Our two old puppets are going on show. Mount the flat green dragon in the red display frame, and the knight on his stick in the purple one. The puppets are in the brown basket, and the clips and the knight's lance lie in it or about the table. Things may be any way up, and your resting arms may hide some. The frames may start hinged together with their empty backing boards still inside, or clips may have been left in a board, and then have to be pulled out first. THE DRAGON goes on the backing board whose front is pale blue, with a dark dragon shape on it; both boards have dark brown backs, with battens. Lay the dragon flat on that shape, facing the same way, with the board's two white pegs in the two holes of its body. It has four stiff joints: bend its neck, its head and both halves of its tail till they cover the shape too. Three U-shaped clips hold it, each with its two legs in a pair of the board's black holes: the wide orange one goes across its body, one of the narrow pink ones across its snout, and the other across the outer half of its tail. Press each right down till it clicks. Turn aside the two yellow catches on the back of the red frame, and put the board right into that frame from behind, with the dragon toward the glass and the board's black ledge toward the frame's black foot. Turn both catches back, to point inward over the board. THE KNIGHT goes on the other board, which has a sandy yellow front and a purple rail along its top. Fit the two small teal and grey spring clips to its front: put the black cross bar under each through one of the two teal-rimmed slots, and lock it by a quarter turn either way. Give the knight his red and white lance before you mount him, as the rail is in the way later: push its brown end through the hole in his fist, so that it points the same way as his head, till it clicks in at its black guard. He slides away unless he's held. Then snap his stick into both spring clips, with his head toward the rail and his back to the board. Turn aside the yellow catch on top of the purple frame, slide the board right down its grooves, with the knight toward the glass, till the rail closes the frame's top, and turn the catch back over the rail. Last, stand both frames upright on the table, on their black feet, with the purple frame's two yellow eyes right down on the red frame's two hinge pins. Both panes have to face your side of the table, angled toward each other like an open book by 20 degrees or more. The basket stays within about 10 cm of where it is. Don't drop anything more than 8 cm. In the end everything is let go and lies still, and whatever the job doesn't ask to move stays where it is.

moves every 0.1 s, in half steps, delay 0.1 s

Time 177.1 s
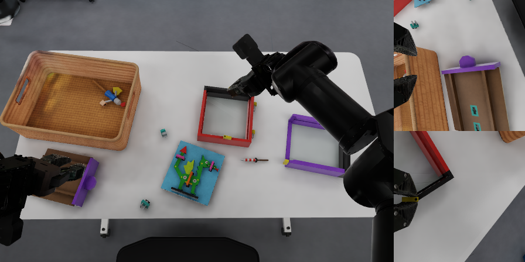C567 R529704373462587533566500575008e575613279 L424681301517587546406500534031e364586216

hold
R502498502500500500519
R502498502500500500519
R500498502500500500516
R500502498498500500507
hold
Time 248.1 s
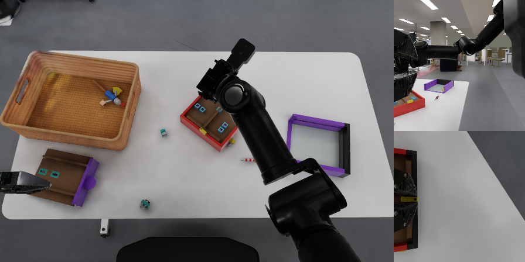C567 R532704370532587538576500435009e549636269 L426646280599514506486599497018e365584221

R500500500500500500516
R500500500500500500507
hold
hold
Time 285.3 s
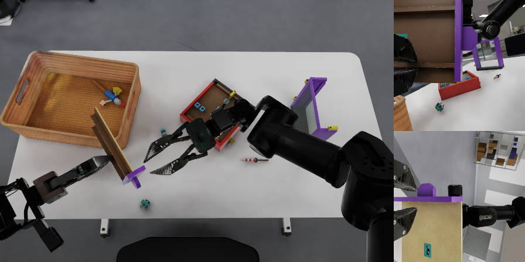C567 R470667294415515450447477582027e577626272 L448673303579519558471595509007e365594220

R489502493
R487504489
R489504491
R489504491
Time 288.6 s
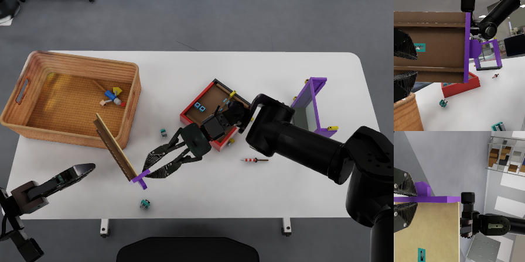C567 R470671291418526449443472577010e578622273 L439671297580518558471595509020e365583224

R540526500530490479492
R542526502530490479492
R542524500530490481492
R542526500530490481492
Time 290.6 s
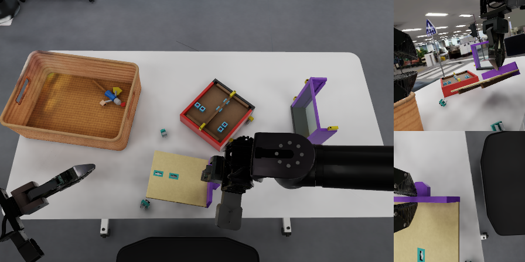C567 R512698295484598512402482511010e600600269 L439671297579519558471595509020e365583224

R519518488511494489492
R522516498517494488492
R523520488515492489492
R513514489509494495492
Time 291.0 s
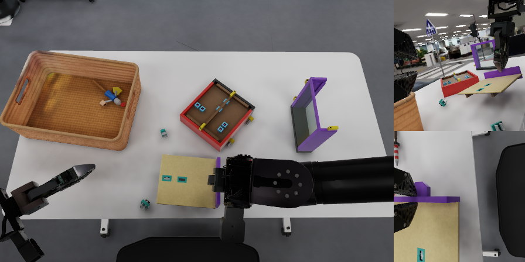C567 R518701295492597523401490505010e601601268 L439671297579519558471595509020e365583224

R513512491507498495492
R514510497509498493492
R513512491507496493492
R509512493507496495492
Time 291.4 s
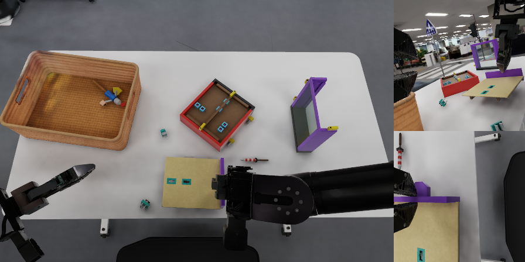C567 R521703295496595530400495502010e601603268 L439671297579519558471595509020e365583224

R511512495509496495492
R513512493509496493492
R507510491504498496492
R499506492
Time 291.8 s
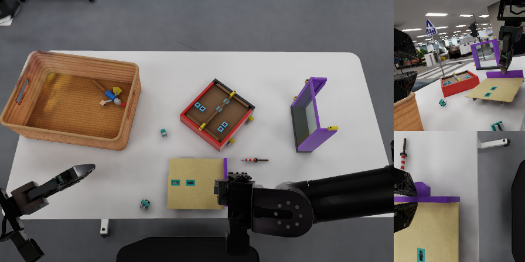C567 R523705295499594535400499500010e600604268 L439671297579519558471595509020e365583224

R498502496
R498502496
R498502496
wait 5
R498506500
R498512498
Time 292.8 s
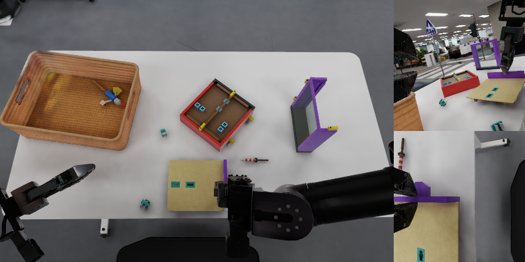C567 R523705294499594535400499499010e600605268 L439671297579519558471595509020e365583224

R500514498
R500514498498498498492
R498514498
R498514498
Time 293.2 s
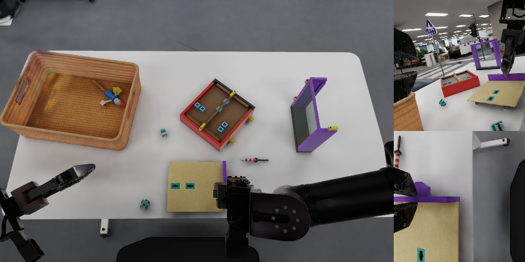C567 R523708293499594535400499499010e599606268 L439671297579519558471595509020e365583224

R500510498
hold
hold
hold
R500502498 L505508494503502508526
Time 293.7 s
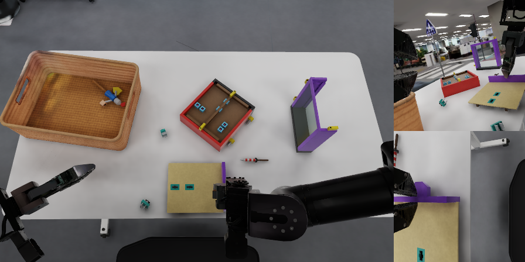C567 R522709293499594535400500498010e599607268 L439671297579519558471595509020e365583224

R498502498 L509516489504506517526
R500502498498498500517 L518522482506510523521
R500502496498498500518 L520528480509510529509
R503476490500500500515 L525530474509510531500
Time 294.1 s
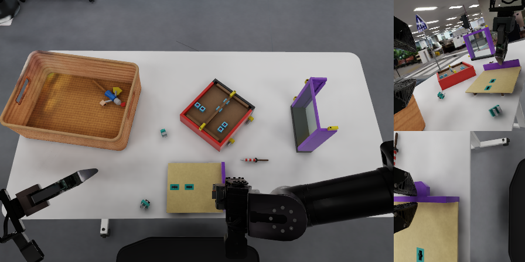C567 R522709293499594534400499498015e599606268 L440675295579528555458590515045e365582224

R504450484500500498506 L527532473509512531500
R519438492 L525532472509512531500
R534438503 L525532474509512533500
R553448515 L523528476507510529500
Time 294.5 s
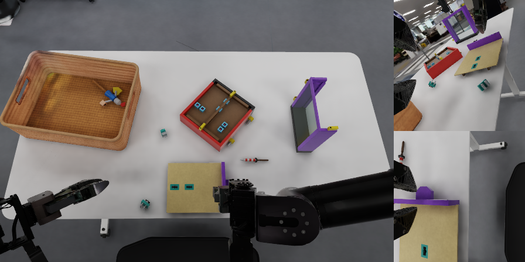C567 R525701290499594534400500497025e603602266 L444683290574543551439575525046e366581225

R558458522 L520520482508510523500
R560464526e552470443 L518518484506508521500
R560466524e548476441 L520520484506508521500
R560464526 L522522482506508521500
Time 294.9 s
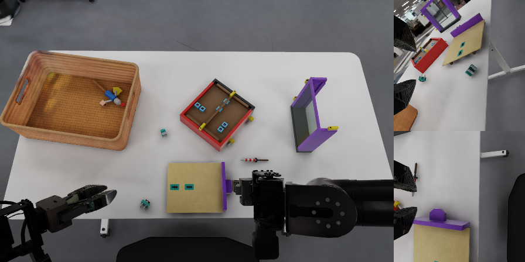C567 R536693293499594534400501497025e613595256 L447689286568554549428561532046e365582225

R559464528 L520520482506508521500
R559464528 L520520482506510521500
R561462528 L520522482508510523500
R554466526 L520518484506508521500
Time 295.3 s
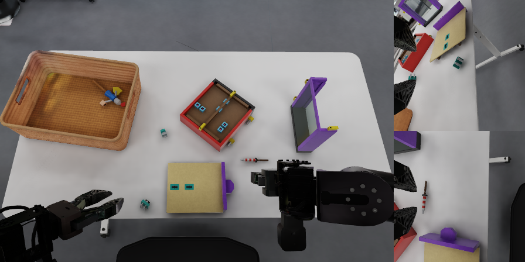C567 R548687297499594533400500497025e620590245 L450694282561563548421546540046e365586223

R546470525 L522522480506508525500
R544472521 L524528478509512529500
R529480515 L522514486506508517500
R509490509 L517512490507506515500
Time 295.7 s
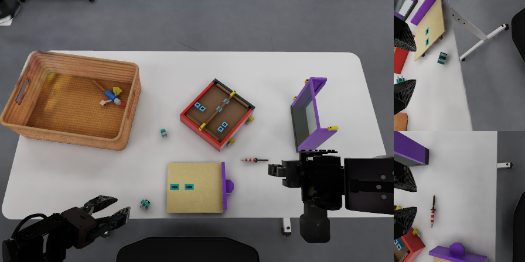C567 R557682301500594534400501497025e623588237 L454700278551571548416528547046e365593220

L516520485508508523500
L520516486504508519500
L519510494505506515500
L513510495507506513500
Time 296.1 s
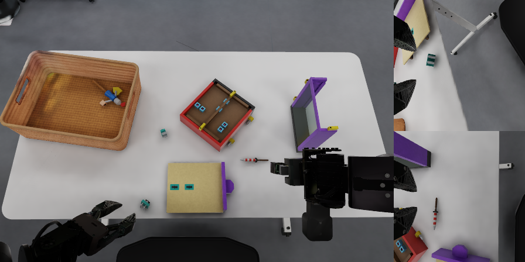C567 R558681301500594534400501498025e624588237 L456704275543576548416514552046e366601216

L515506493505504511500
L511508493503504510500
L513506493503504508500
L509508495503504510500
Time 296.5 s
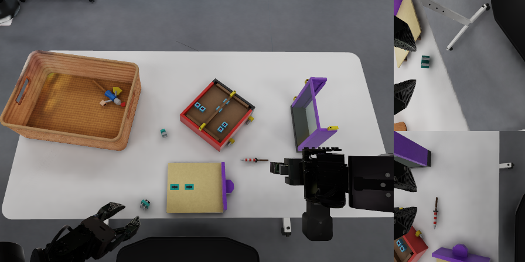C567 R558681301499594534400500497025e624588237 L458706274538578550416505555046e367608212

L511506493503504510500
L508500497504502504500
L506498499
Le503504492
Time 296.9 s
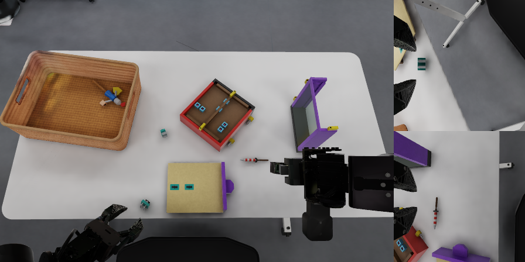C567 R558681301499594534400500497025e624588237 L459708273534579551417500556046e369613210

hold
hold
hold
hold
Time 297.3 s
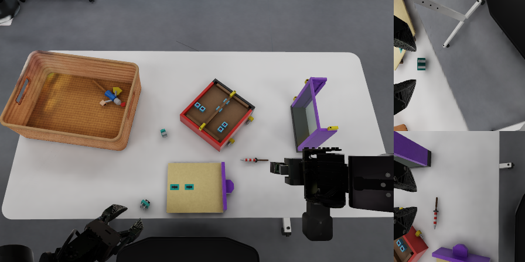C567 R558681301499594534400500497025e624588237 L459708273534579551417500556046e369613210

hold
hold
hold
hold
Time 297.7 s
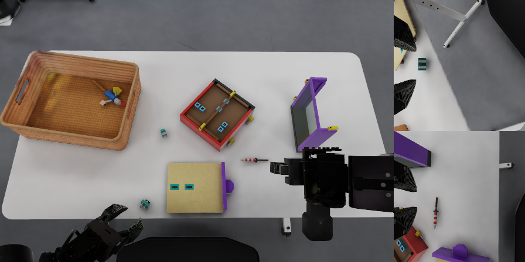C567 R558681301499594534400500497025e624588237 L459708273534579551417500556046e369614210

L507516511498500500494
L514528520498500500494
L512528525
L505516513
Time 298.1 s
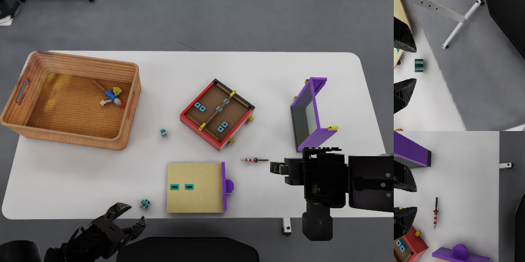C567 R558681301499594534400500497025e624588237 L461711275535579550417501557042e371619208

L503514510
L505518511
L505516513
L503514510
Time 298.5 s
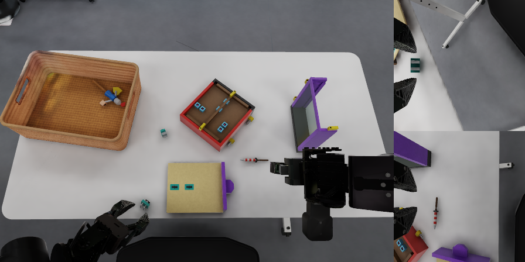C567 R558681301499594534400500497025e624588237 L462714277535579550417501556041e374623208

L501508508
L501510506
L503512506498500502500
L503514508
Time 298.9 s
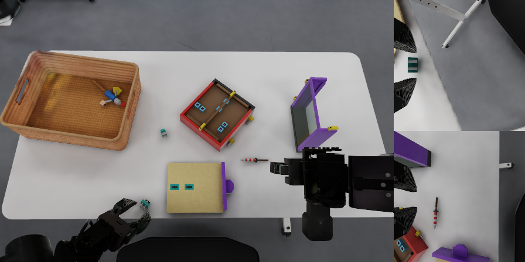C567 R558681301499594534400500497025e624588237 L463716278535580550417501556041e375626208

L503508508
L500504504500500500460
L498502502500500500460
L498502502500500500468
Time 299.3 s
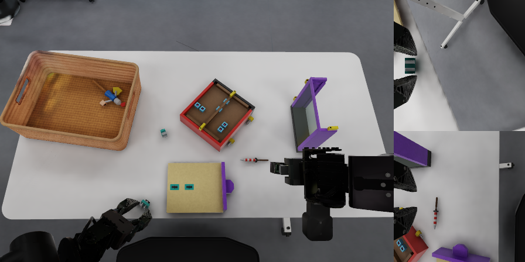C567 R558681301499594534400500497025e624588237 L464717279535580549418501557029e376628208

L498502502500500500477
L498502502502500500477
L496502502502500500477
hold
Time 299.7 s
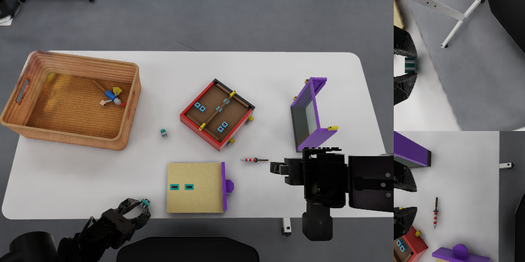C567 R558681301499594534400500497025e624588237 L464717280535580550418501557025e376628208

hold
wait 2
L502470500496498502490
L504442500494498501490
L516426518487492505490
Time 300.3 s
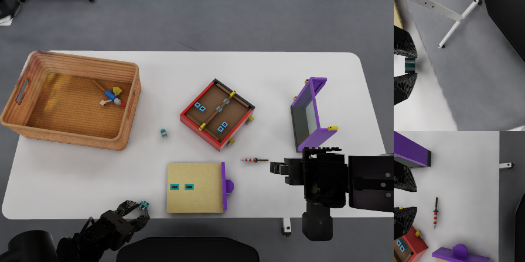C567 R558681301499594534400500497025e624588237 L463715278534582547417502556025e377629210

L522436522477486510490
L535438536477486506490
L528456537475484508490
L527476535471484509490
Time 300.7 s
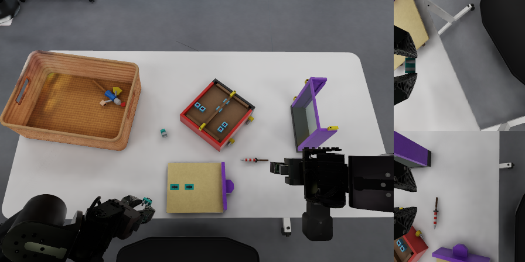C567 R558681301499594534400500497025e624588237 L467704279524591533412506547025e384638220

L529488529469484509490
L525496527471484511490
L526498523471484511490
L526500521469484511490
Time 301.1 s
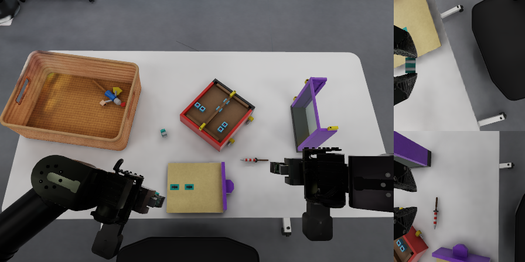C567 R558681301499594534400500497025e624588237 L472702283515598513406509534025e396644237

L526500521469482511490e536476586
L526498521469482511490e532468586
L522498522469484513490
L524504521469484511490
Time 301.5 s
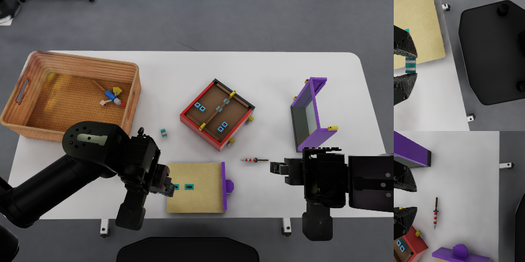C567 R558681301499594534400500497025e624588237 L478702286507599490402509519025e404641253

L524508519469484511490e548474563
L520514518471486511490e542468561
L514518520479488510490
L513518513483490508490
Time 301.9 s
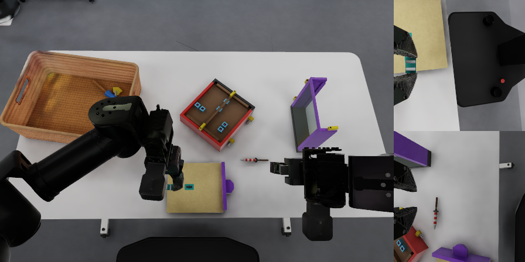C567 R558681301499594534400500497025e624588237 L483704289503595469400505508025e414637264

L509512509487494505490e519476530
L507508509492496503490e511470531
L499510512493496505490
L505512507491494505490
